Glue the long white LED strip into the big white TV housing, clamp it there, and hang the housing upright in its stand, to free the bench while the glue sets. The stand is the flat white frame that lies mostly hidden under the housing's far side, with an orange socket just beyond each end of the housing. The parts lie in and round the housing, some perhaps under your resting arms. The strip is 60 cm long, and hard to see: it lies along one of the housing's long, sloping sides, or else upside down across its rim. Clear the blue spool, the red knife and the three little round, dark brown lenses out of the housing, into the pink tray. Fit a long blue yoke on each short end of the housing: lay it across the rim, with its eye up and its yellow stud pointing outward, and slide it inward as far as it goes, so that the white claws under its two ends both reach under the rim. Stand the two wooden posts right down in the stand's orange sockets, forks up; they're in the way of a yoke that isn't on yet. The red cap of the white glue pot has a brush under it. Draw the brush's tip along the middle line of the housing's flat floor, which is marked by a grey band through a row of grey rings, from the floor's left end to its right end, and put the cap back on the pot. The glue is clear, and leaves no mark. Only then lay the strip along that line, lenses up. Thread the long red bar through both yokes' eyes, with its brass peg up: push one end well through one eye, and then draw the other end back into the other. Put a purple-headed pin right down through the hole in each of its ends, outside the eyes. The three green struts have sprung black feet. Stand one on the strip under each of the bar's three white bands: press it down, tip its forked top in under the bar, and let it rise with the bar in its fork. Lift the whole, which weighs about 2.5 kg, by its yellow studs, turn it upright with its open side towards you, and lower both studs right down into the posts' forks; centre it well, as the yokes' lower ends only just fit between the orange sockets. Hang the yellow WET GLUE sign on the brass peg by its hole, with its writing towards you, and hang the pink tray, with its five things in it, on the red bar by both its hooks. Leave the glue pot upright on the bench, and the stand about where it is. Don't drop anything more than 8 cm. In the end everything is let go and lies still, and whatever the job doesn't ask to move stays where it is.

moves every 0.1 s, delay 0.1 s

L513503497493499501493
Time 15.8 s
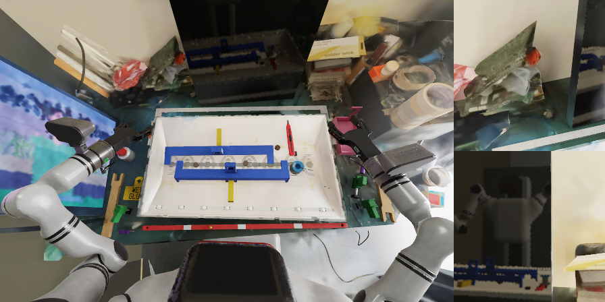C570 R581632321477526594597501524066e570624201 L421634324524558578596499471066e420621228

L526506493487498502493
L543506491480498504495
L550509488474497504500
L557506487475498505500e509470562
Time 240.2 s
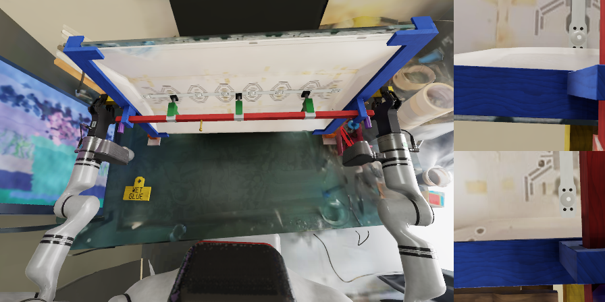C570 R605619337510500599501400500020e590616201 L397620343502501600503600499020e394605207

R496483501505499501490 L502481502505501499490
R496482501505499500490 L503482502505500499490
R496482501505499500490 L502482502505500499490
R496482501505499500490 L503482502505501499490
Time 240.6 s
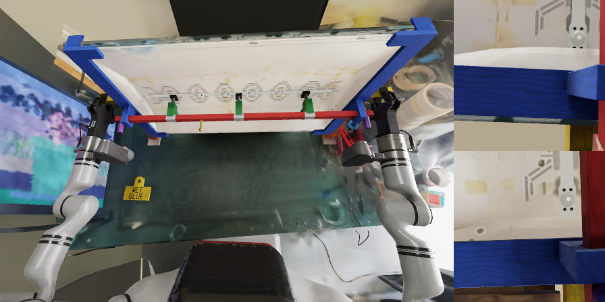C570 R605619337511500599502400500020e589616201 L397619343502501600502600499020e393604207

R496482501505498500490 L503482502505501499490
R496482501505498500490 L503482502505501499490
R496481501505499500490 L503482502505501499490
R496482501505499500490 L503481502505500499490
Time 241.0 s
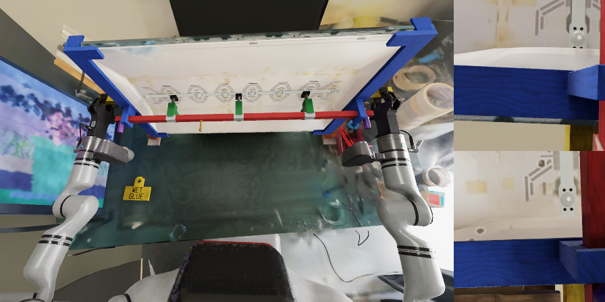C570 R605619337510500599502400500020e589616201 L397619343503501600503600499020e393604207

R496481501504499500490 L503481502506500499490
R496481502504499500490 L503482502506501499490
R496482502505499500490 L502481502505501499490
R496482501505499501490 L503479503505501500490
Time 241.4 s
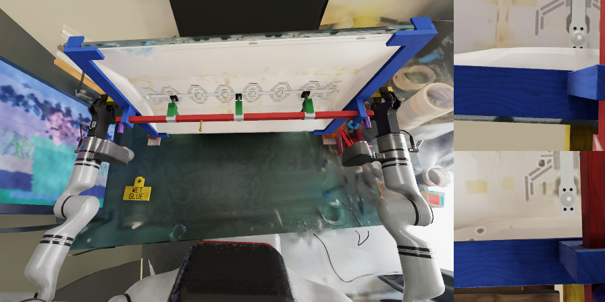C570 R605619337511500599501400500020e589616201 L397620343502501600503600499020e394605207

R496481501505498501490 L503480503506500500490
R496481501505498500490 L503481502506500499490
R496481501505499500490 L502481502505501499490
R495482501505499501490 L501480502505501499490
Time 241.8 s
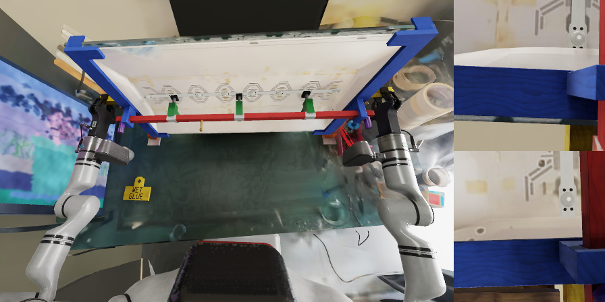C570 R605619337511500599501400500020e590616201 L397620343502501600503600499020e394605207

R495482501505499501490 L502480502505501499490
R496481501505499500490 L503481502505500499490
R497481501505499499490 L504488503506501498490
R498482500505499498490 L505496503506501497490
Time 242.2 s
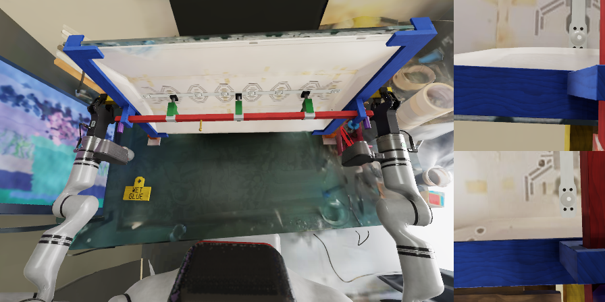C570 R605619337511500599501400500020e589616201 L397620343502501600503600499020e393605208

R497486500505499499490 L504497503505501498490
R496489500505499500490 L503494503505501499490
R491489501505498500490 L498491503505500499490
R488486501505498500490 L495487503506500499490
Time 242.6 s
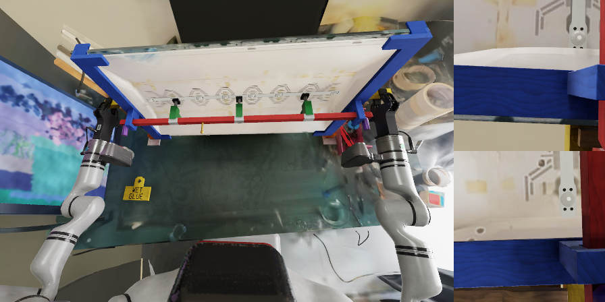C570 R605621336511501599499400501020e588616201 L397626343503501600505600499020e394605209

R492490501506499501490 L499483503506501500490
R497497501505499502490 L504481503506501502490
R498499502505499502490e505498503 L504484503505501501490
R497496502505498502490e506497504 L503488502505500500490
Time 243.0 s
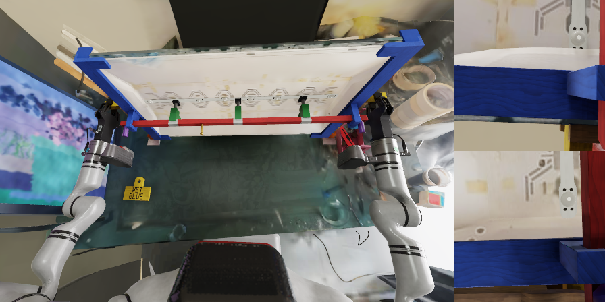C570 R605625336511500599500400500020e587617201 L397627343503501600503600499020e394605210

R497493502505498502490 L503491502505500499490
R497492502505499500490 L503493502505500499490
R497487503505499500490 L503488503506501499490
R496487502504499500490 L503487502505501499490
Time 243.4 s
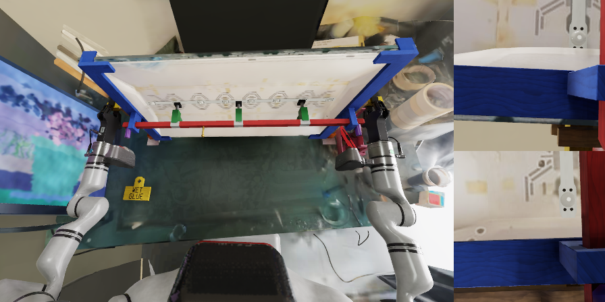C570 R605629336511499599502400499020e588617202 L397629343503500600503600500020e395606211

R497487502504499500490 L503487502504501499490
R497487502504499500490 L503487502503500499490
R497487502504499500490 L503487502503500499490
R497487501504499500490 L503487502504501499490
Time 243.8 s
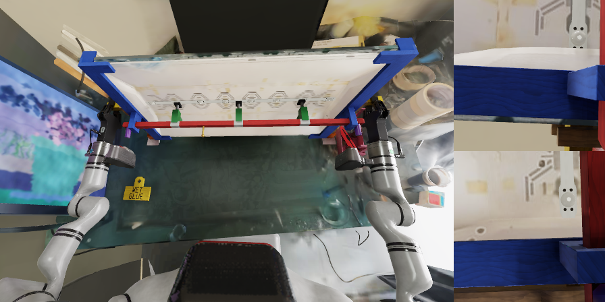C570 R605629336510499599501400499020e588617202 L397629343503499600503600500020e395606211

R496487501504499501490 L503487502504501499490
R496487501503499501490 L503487502504501500490
R497487501503499500490 L503487502504500500490
R497487502503499500490 L503487502504500499490
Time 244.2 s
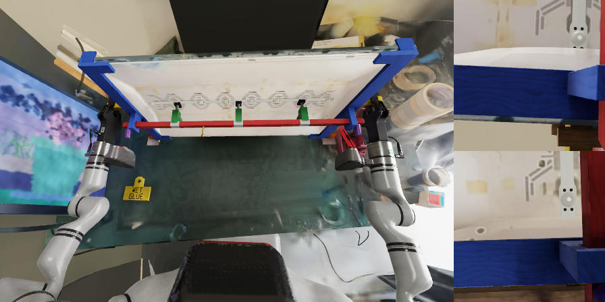C570 R605629336510499599501400499020e588617202 L397629343503499600502600501020e395606211

R497487502504499501490 L503487502503501499490
R497487502504499501490 L503487501503501499490
R497487502504499501490 L503487501504501499490
R497487501503499501490 L503487502504501499490
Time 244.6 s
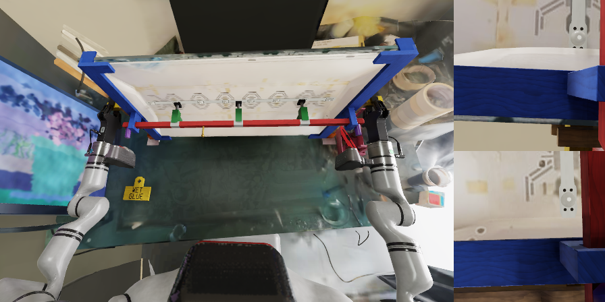C570 R605629336510499599501400498020e588617202 L397629343503499600502600501020e395606211

R497487501503499501490 L503487502504501499490
R497487501504500501490 L503487502504500499490
R497487502504500500490 L503487502504500499490
R497487502504499500490 L503487502503501499490
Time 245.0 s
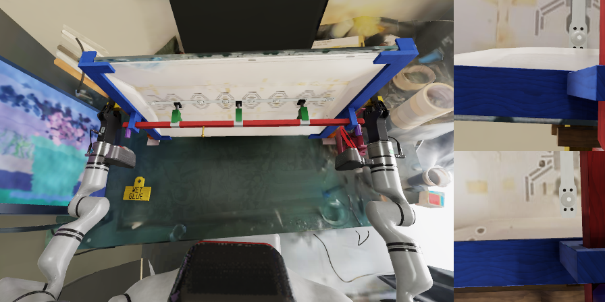C570 R605629336511499599501400499020e588617202 L397629343503499600503600501020e395606211

R497487502503499501490 L503487502503501499490
R497487501503499501490 L503487502504501499490
R497487501503499501490 L503487502504500499490
R497487501504499501490 L503487502504500499490
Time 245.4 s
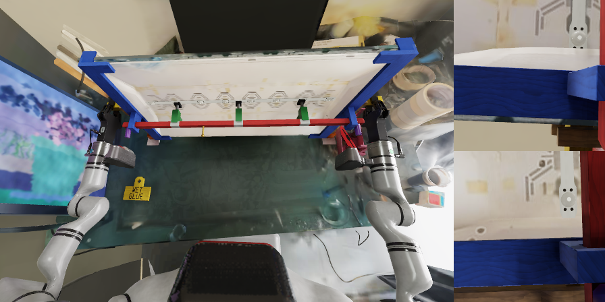C570 R605629336510499599501400499020e588617202 L397629343503499600503600501020e395606211

R497487501504499501490 L503487501504501499490
R496487502504499501490 L503487501504501499490
R496487502504499501490 L503487502503501499490
R497487502504499500490 L503487502503500499490
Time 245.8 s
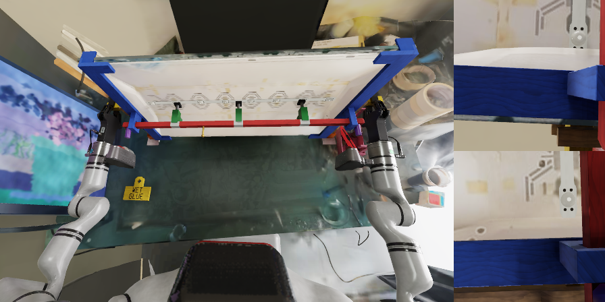C570 R605629336510499599501400498020e588617202 L397629343503499600503600501020e395606211

R497487501503499500490 L503487502504500500490
R496487501503499501490 L503487501504501499490
R496487501503499501490 L503487502504501499490
R497487502504499501490 L503487502504501499490
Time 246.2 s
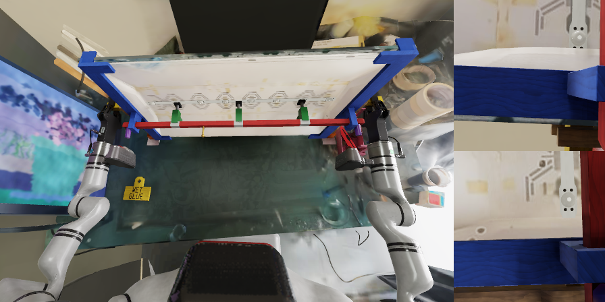C570 R605629336510499599501400499020e588617202 L397629343503499600503600501020e395606211

R497487502504499501490 L503487502504501499490
R497487502504500501490 L503487502504501499490
R497487501503500501490 L503487502504500499490
R497487501503499501490 L503487502503500500490
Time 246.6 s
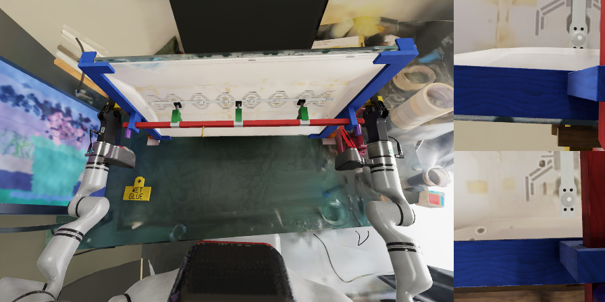C570 R605629336511499599501400499020e588617202 L397629343503499600503600501020e395606211

R497487501504499500490 L503487502503501499490
R497487502504499500490 L503487502504501499490
R496487502504499501490 L503487502504501499490
R497487502503499501490 L503487502504501500490
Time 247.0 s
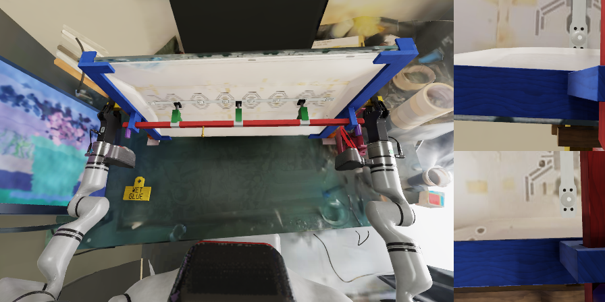C570 R605629336510499599501400498020e588617202 L397629343503499600503600501020e395606211

R497486501503499501540 L503487502504501500540
R497486501504499501540 L503487502504500499540
R497488501503499500540 L503489501503500499540
R499497501501500500520 L502498500501500500520
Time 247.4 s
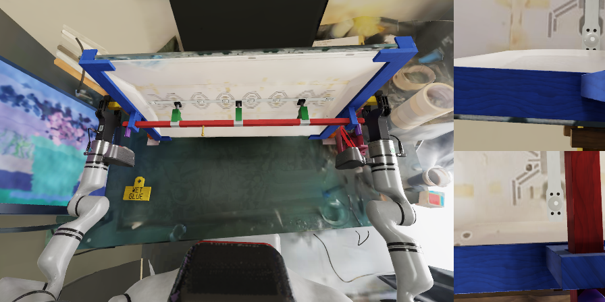C570 R604626337509496599502400496052e588617202 L398626344503496600503600504053e395606212

R500499500500500500506 L500500500500500500506
hold
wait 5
R501502485 L498502485
R501504470 L496504471
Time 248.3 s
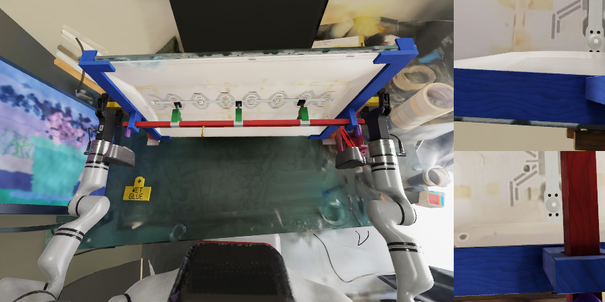C570 R603625336509495599502400495065e588616201 L398625343503495600504600505065e395606210

R502508463499501498463 L493510460497500501500
R502507463498501496463 L494510457495500501500
R503506474494500491474 L496512461488500501500
R504506484491500486493 L498514467481501501500
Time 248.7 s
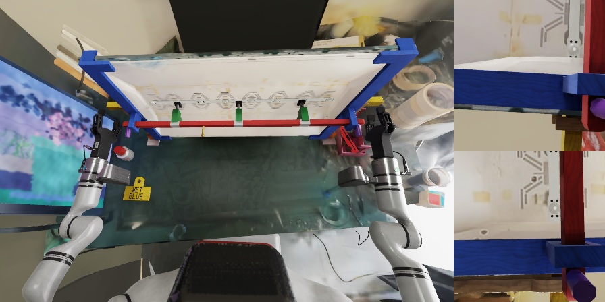C570 R604628322509499600496400499029e587613189 L397629326504504600504600496065e392599196

R505506489487500478500 L497517465474501502500
R506507488484500474500 L497522459469501503500
R507507487483500472500 L499524454466501503500
R508508487483500471500 L499524453465502503500
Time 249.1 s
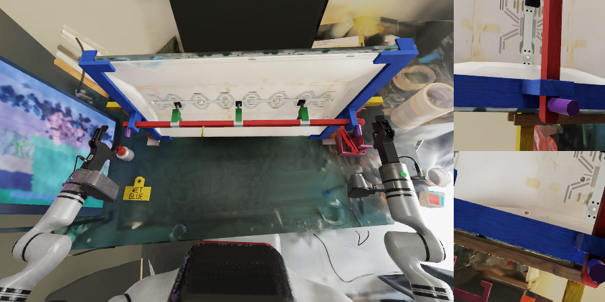C570 R605630317512516598462409519029e591608183 L397636311506543590502590457065e387580189

R507508488483497472500 L495525455466502503500e476421522
R506507489482494473500 L489525457466502504500
R505508490481491472500e522481503 L482526461466502505500
R505507492482490472500e521482507 L476526466467501506500
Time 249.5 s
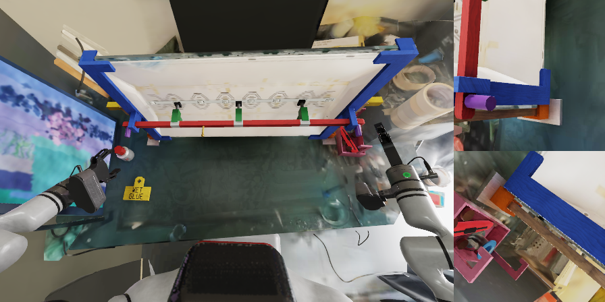C570 R609633312515535592427441535029e598600182 L395648293506581559499559419065e380557199

R501507492482490478500 L473526471468501505500e495494545
R503506492482488474500 L477527474469501503500e493519543
R504505494482486474500e530463520 L483527479473500500500
R503506495482484476500e529457524 L486525484478501500500
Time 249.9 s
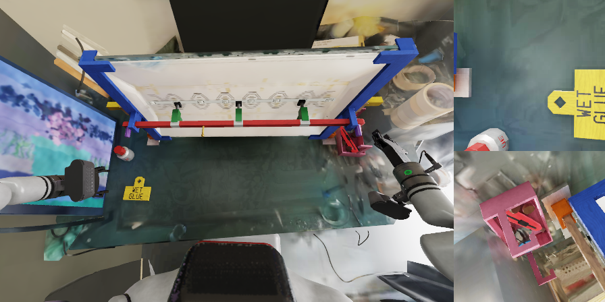C570 R609637309516553583408478532029e609587188 L382659280500598518496518402065e378553217

R501505496482482478500 L490519490484501499500
R503504496482481478500 L494515493488501499500
R505503497483480478500 L499508498494501499500
R505503498483480479500 L502503500
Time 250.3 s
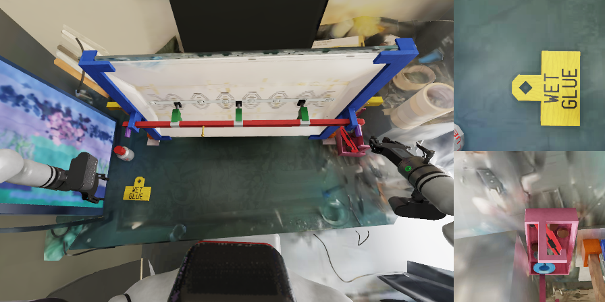C570 R609640307514567573401509510029e617570199 L378665276500600501496501400065e379560227

R503502500483478482500
R502500503484476484500
R502499505485476485500
R500499505486476487500
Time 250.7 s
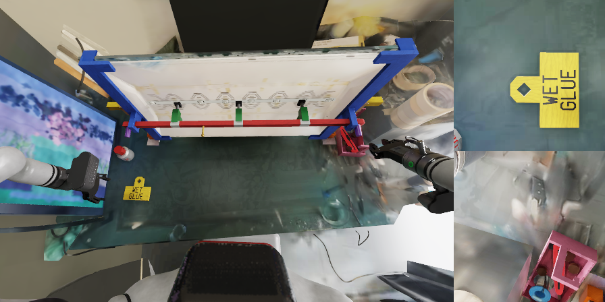C570 R611644304511583555412534467029e617550214 L378665276500600500495500400065e379561228

R498499506486475489500
R498502505485476490500
R496503505486475493500
R493506505486473495500
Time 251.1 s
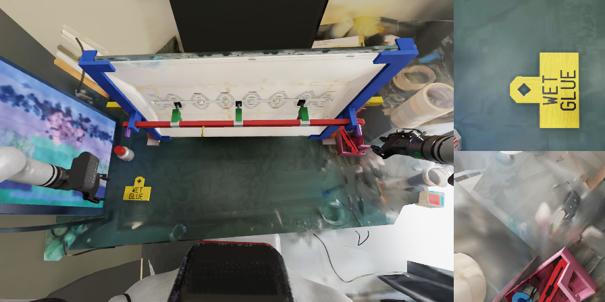C570 R611645305507592539439535429029e615547225 L378665276500600500495500400065e379561228

R493507504486473497500
R490506506486473498500
R491506505488477499500
R491505504490480499500
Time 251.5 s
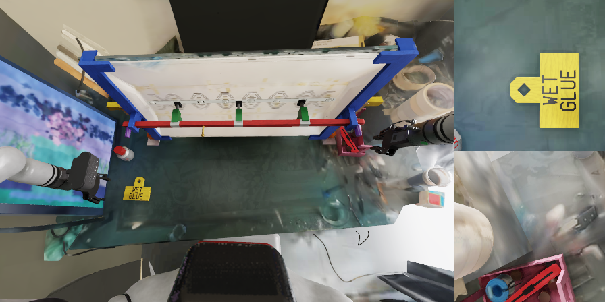C570 R611647306501597524469523408029e614553235 L378665276500600500495500400065e379561228

R494505502492485500500
R495503503494489500500
R496502502497495500500
R497501502
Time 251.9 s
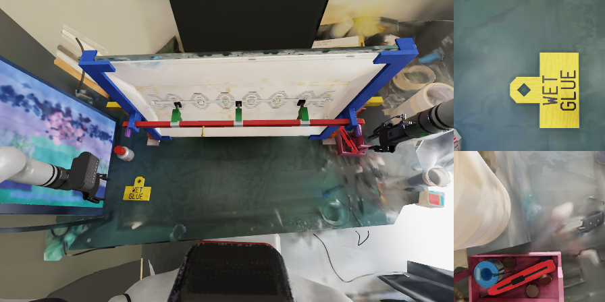C570 R609648307498599514488514402029e610557243 L378665276500600500495500400065e379561228

hold
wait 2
L508511499500500496500
L516521499500499492500
L522529498499499489500
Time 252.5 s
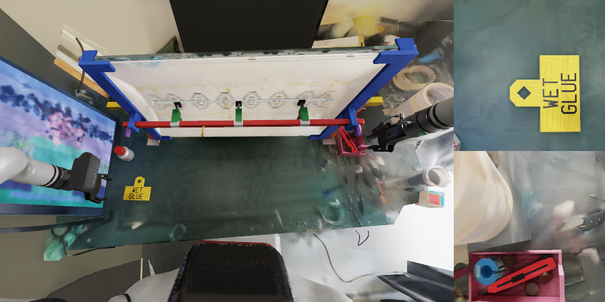C570 R609648307498599514489513402029e610557244 L381669276505600500495500400065e379565229

L523532498499499488500
L519531498499499492500
L514528499500500495500
L508523501
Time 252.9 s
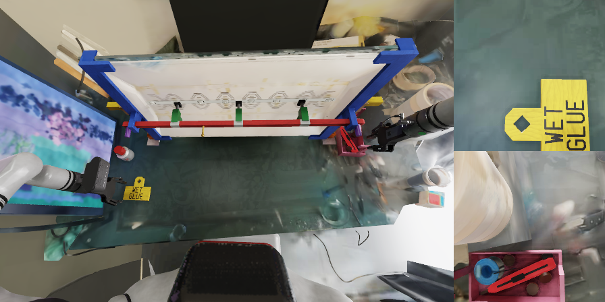C570 R609648308498599514489513402029e610557244 L388681276517599499495500400065e380574230

L505520500
L503511500500500500460
L501504500500500500460
L500500501500500501460
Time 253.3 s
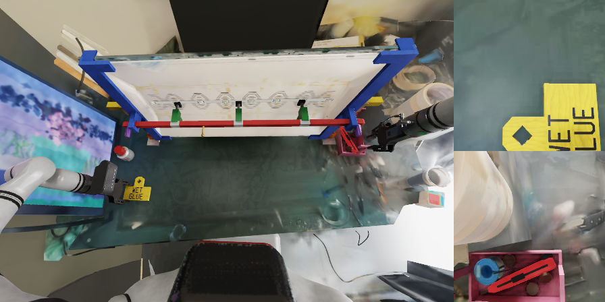C570 R609648308498599514489513402029e610557244 L389686276518598499495500400054e382578231

L500500501500500501460
L499500501500500500460
hold
hold
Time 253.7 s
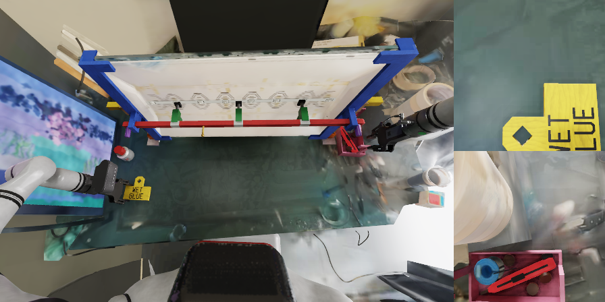C570 R609648308498599514489513402029e610557244 L389686276517598499495500400054e382578231

hold
hold
L500487500
L501474500
L504469505506501500490
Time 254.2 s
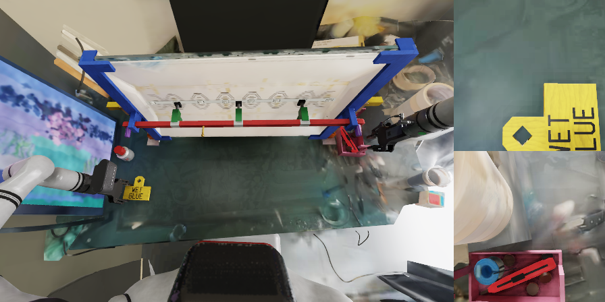C570 R609648308498599514489513402029e610557244 L390681276518598499495500400054e381576229

L508473508510501499490
L516478513517502497490
L523480518522504495490
L530481519526504494490
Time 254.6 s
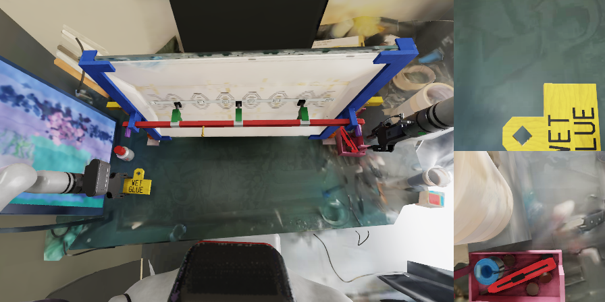C570 R609648308498599514489513402029e610557244 L398671283524595521490524403053e379571217

L532480521528503494490e505515447
L535480521529504493490e512529447
L536481521529504492490
L545481519529503491490
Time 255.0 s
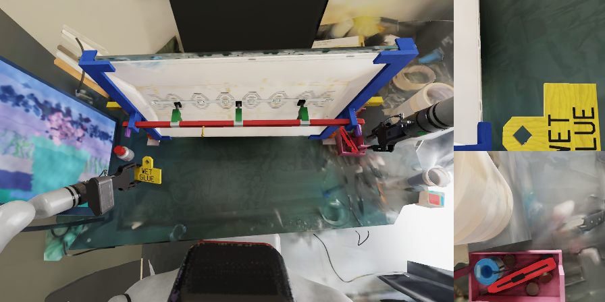C570 R609648308498599514489513402029e610557244 L410663292533579551486558420053e381577200

L552479518529503490490
L559478515528503490490
L561477514528503489490
L562477513528503489490e576561487
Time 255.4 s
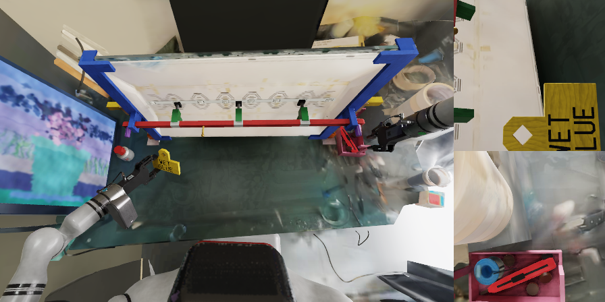C570 R609648308498599514489513402029e610557244 L435653299547544577487589457053e401601186

L559477514527502489490e576552500
L553478512523503490490
L544480511519503491490
L531485508515502494490
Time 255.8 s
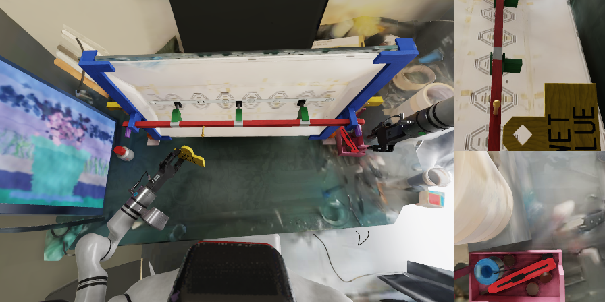C570 R609648308498599514489513402029e610557244 L454647303553514583495599487053e422616185

L525488506511501495490
L512493504505500497490e502503505
L504496502e494499501
L497500500
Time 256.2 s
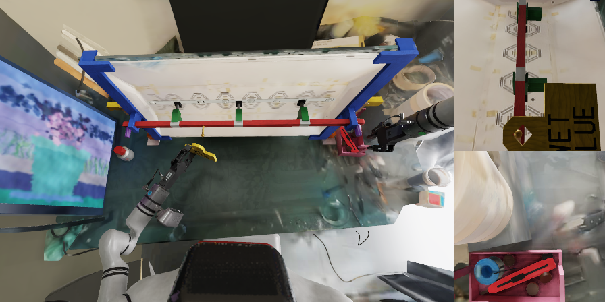C570 R609648308498599514489513402029e610557244 L462643305555500583500600499053e429620189

hold
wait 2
L502497507
L505495515
L508495516
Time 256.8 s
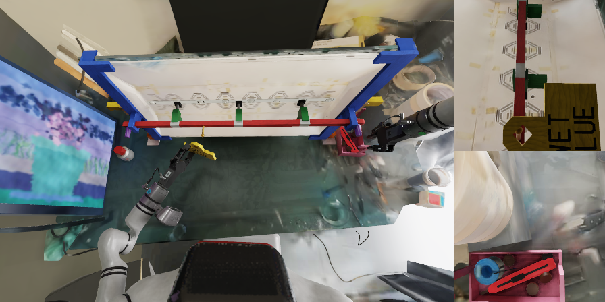C570 R609648308498599514489513402028e610557244 L462642307555501584500600499053e427620190

L508498513e489501509
L505499507e490499505
L500501502
hold
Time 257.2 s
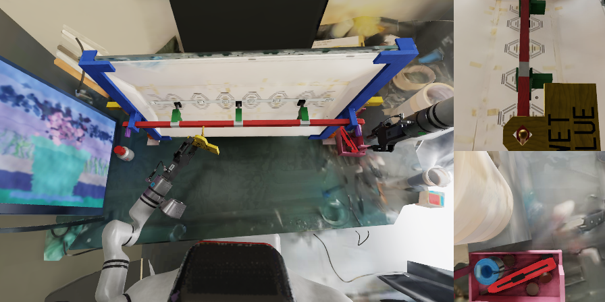C570 R609648308498599514489513402028e610557244 L464642311555500583500600499053e425621193

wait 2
L501500503
L502500506
L502500506
L502500505e491499504
